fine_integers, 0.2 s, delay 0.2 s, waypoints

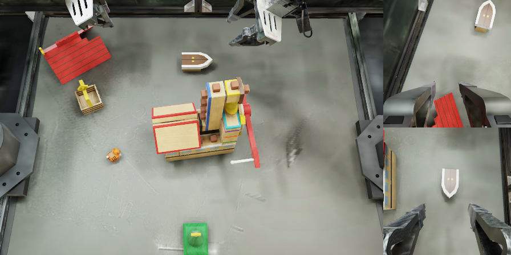R 244 -75 164, 1 56 -83, 100 5 4, 54. L 298 210 144, 15 -46 -88, -96 -29 -1, 30. Camera -267 12 839, 38 0 -92, 1 -100 0
24388,-7459,16382,-18294,-19498,-6082,5351,29797,21045,14419,22435,-16632,5786,3028

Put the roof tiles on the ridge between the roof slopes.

24578,-6258,14782,-18186,-19558,-6103,5426,29265,25041,14419,23184,-15780,5870,2976
